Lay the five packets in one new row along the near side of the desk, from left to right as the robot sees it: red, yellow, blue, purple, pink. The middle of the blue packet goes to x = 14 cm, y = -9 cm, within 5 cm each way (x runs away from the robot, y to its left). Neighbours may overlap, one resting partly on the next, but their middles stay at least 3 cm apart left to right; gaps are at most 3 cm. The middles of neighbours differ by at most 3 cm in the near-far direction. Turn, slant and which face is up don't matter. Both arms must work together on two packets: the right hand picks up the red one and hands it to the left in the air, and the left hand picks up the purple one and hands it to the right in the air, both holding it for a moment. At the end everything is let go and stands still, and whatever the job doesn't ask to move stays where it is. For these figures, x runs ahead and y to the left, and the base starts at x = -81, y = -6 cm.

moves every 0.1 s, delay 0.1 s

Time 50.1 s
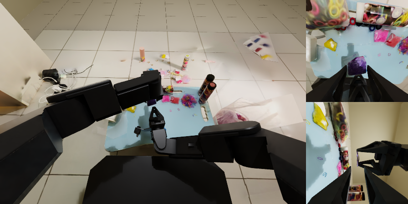C560 R501638320483498599501400498033e568592276 L498639331500600502599500515051e440575294

R497501500
R497504497
R497503498
R497502499
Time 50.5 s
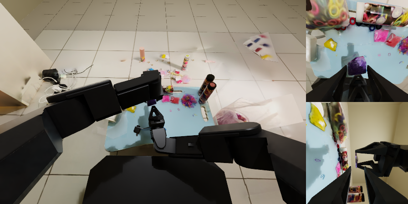C560 R501637321484497599502400497033e569592276 L498639331500600502599500515051e440575294

R497500499
R498500500
hold
hold
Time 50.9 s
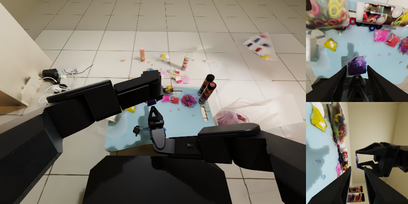C560 R500637321484497599502400497033e568593275 L498639331500600502599500515051e440575294

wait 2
R497501509
R495501518
R497500526
R498498530
R501496529
